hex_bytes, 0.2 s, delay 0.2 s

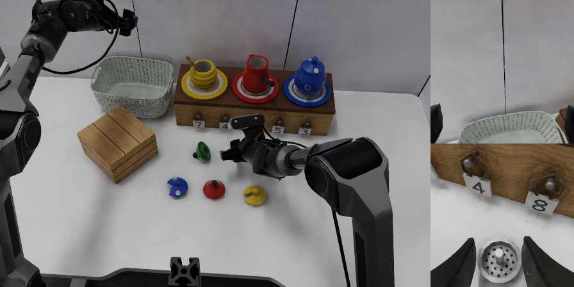R 69 847 651, -20 65 74, 96 0 26, 37. L -236 593 826, 24 56 80, 95 5 -32, 99. Camera 891, 0 79 61, 100 0 0

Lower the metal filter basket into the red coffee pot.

7F57FA8018097F07FDFFF80080080080080080000A
